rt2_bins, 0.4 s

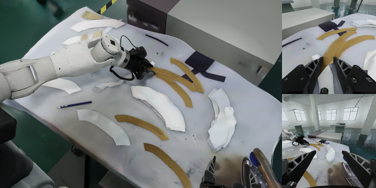R 359 -409 234, 90 36 -25, 37 -93 -2, 82. L 644 25 13, 55 -50 -67, -68 -73 -1, 30. Camera 43 -345 945, 43 31 -85, 58 -82 0

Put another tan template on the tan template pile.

0 128 128 128 128 128 128 0 117 131 153 128 129 128 212
